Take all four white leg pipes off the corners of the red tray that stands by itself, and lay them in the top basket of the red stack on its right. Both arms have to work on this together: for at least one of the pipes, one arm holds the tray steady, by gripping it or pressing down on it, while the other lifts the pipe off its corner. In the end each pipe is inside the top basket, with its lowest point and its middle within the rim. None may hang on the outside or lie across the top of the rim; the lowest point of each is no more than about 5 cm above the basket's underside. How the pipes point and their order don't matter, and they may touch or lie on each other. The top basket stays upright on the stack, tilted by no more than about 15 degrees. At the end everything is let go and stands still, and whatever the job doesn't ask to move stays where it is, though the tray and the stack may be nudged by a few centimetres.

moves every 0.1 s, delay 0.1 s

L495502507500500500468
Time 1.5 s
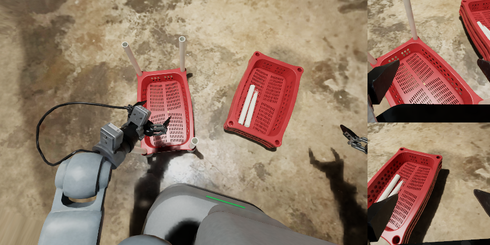C577 R645634281499558582600501500102e641588129 L480634296542558569584503446102e441588154

L491504514500499499468
L485506522500499499476
L482507526500499499493e479505524
L480508528501499498500e477503526
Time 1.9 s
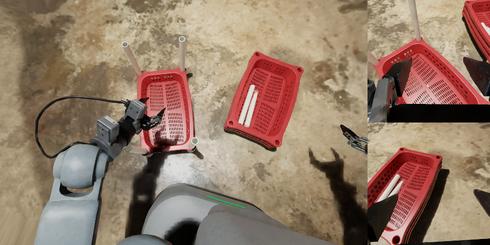C577 R645634281499558582600501500102e641588129 L476635302543558570585502447070e438591160

L479510527
L479510527500499499500
L480508528501499498500
L481509528502499498500
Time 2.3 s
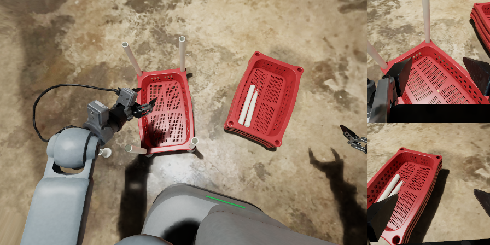C577 R645634281499558582600501500102e641588129 L468638313543556571585501447070e430593170

L480510527502499498500e486501523
L480510527502499497500e485500523
L478512526502499498500
L479512526502499498500
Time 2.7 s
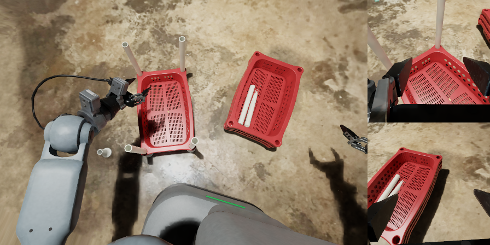C577 R645634281499558582600501500102e641588129 L461641324544552573585500448070e426595179

L480511526503499498500
L479510527503499498500
L479511526503499497500
L479510527504499497500
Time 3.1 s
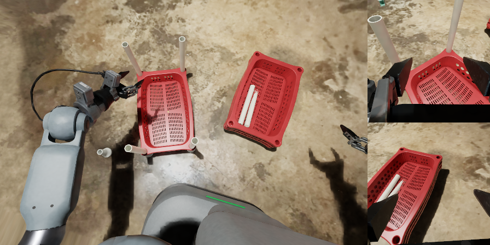C577 R645634281499558582600501500102e641588129 L453644335545547576586500449070e424598188

L478512526503499498500
L478512526503499498500
L480510525504499497500
L487508515502499498500
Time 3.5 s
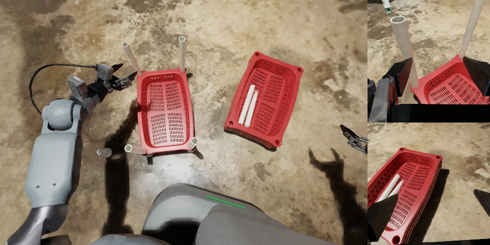C577 R645634281499558582600501500102e641588129 L445648345546541579586500449070e423601197

L488507513501499499500
L489505514502499499500
L489506514502499499500
L492506510502500499500
